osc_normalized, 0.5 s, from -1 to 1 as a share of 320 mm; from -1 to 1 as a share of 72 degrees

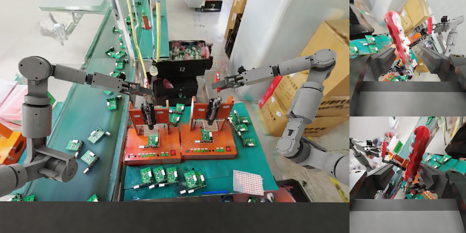R 615 -171 394, 15 85 -50, 55 -49 -67, 54. L 585 120 390, 18 -84 -51, -53 -52 68, 55. Base. Camera 106 0 885, 59 1 -81, 0 -100 -1

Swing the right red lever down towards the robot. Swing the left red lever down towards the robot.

[-0.088, 0.001, 0.008, -0.024, -0.142, 0.091, -0.47, -0.087, -0.008, 0.008, 0.026, -0.136, -0.098, -0.46, 0.000, 0.000, 0.000]
